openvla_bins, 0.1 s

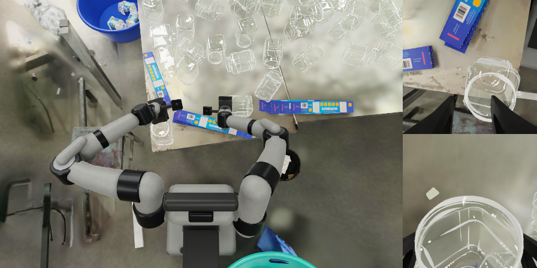R 126 -141 1348, 10 -29 95, -1 -96 -29, 88. L -163 -87 1143, 21 10 97, 22 96 -15, 33. Camera 1320, 0 -31 -95

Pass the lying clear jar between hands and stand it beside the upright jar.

124 128 118 128 115 132 233 133 127 128 128 128 128 96
